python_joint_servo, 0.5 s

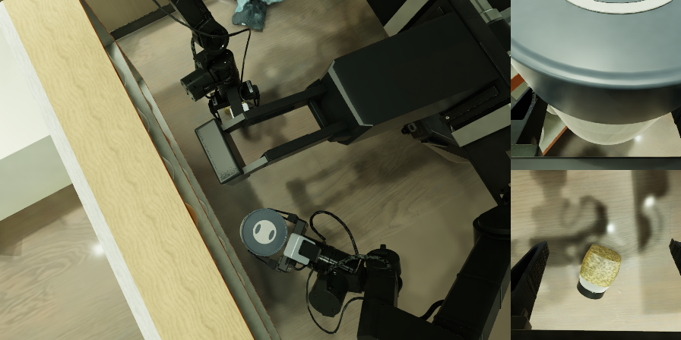R joints 33 74 -45 -12 -15 -71, 283 -179 218, 0 30 -95, 99 -15 -5, 100. L joints -31 73 -22 -85 -24 45, 372 130 355, 60 -74 -30, -78 -62 -3, 86. Camera 382 118 1055, -8 -16 -98, -89 46 0
right.servo_j([0.584, 1.286, -0.791, -0.209, -0.263, -1.240])
right.gripper.move(0.100)
left.servo_j([-0.536, 1.282, -0.382, -1.480, -0.416, 0.782])
left.gripper.move(0.086)

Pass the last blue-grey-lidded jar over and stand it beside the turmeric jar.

right.servo_j([0.182, 1.446, -0.601, -0.560, -0.162, -1.045])
right.gripper.move(0.101)
left.servo_j([-0.703, 1.338, -0.794, -1.366, 0.036, 0.672])
left.gripper.move(0.066)
